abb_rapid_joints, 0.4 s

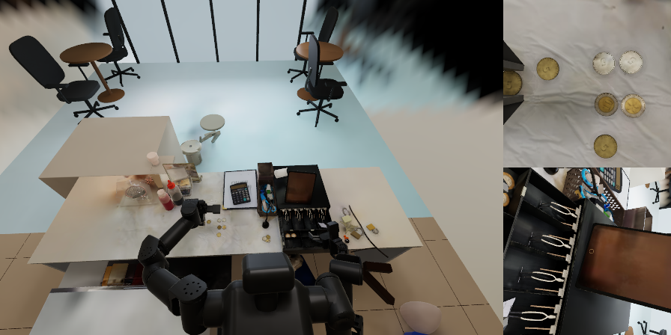R joints 21 -12 -27 -153 -1 70 41, 366 -321 162, 81 23 -55, 28 -96 1, 107. L joints -57 52 -68 -88 -16 33 -79, 489 325 39, -1 0 -100, -100 -2 1, 25. Camera -89 47 1243, 64 -2 -77, -4 -100 0
T_ROB_R: MoveAbsJ [21.2,-12.3,-27.1,-152.6,-1.0,69.7,40.9], vmax, fine, tool0;
T_ROB_R: g_MoveTo 106.6;
T_ROB_L: MoveAbsJ [-56.6,52.2,-67.8,-87.6,-16.1,33.3,-79.3], vmax, fine, tool0;
T_ROB_L: g_MoveTo 24.9;

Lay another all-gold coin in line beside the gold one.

T_ROB_L: MoveAbsJ [-56.7,52.7,-67.7,-90.5,-16.6,35.9,-79.9], vmax, fine, tool0;
T_ROB_L: g_MoveTo 19.9;
